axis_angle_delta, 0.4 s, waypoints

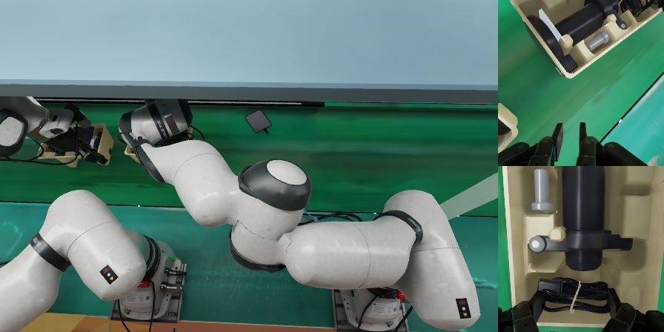R 402 279 86, 0 0 -100, 100 -7 1, 73. L 310 529 145, 0 -35 -94, -64 -72 27, 23. Camera -106 -1 931, 46 4 -89, 4 -100 -3

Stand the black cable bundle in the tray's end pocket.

right position: 0.1 0.1 -0.9; rotation: 0.86 -0.13 0.50 0.4; gripper: 3.3
left position: 0.0 0.0 0.0; gripper: 2.3
